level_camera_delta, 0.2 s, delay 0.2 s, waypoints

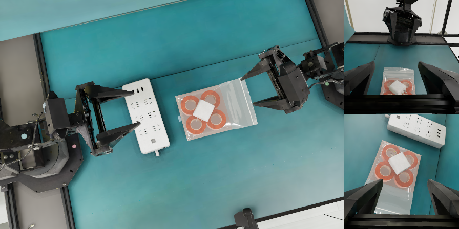R 182 779 214, -75 64 -17, -46 -32 83, 61. L -94 686 149, 96 4 27, 27 -1 -96, 61. Camera 980, -1 98 20, 100 1 0

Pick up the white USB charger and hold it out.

R453544489527479458500
